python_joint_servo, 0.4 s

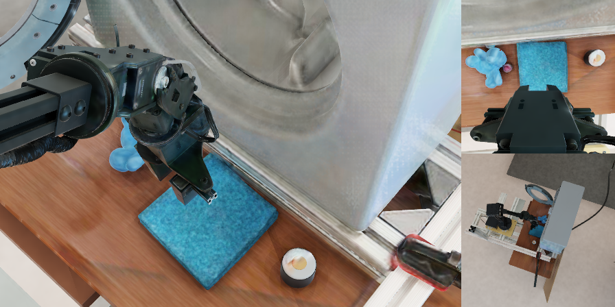R joints 20 -9 49 -3 43 27, 211 69 99, 13 -2 -99, -8 -100 1, 23. Camera 23 -163 616, 39 35 -85, 67 -74 0
arm.servo_j([0.344, -0.157, 0.852, -0.059, 0.750, 0.463])
arm.gripper.move(0.023)

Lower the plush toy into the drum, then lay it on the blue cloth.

arm.servo_j([0.560, 0.081, 0.777, -0.283, 0.490, 0.788])
